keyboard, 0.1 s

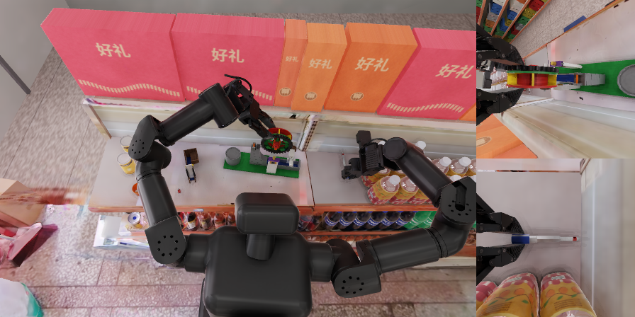R 484 1050 564, 1 98 21, 100 0 -6, 18. L 133 839 640, 66 75 -9, 15 -1 99, 42. Camera 1088, 1 85 53, 100 -1 0

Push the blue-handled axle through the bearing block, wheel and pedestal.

R> x12 L> r1 x11
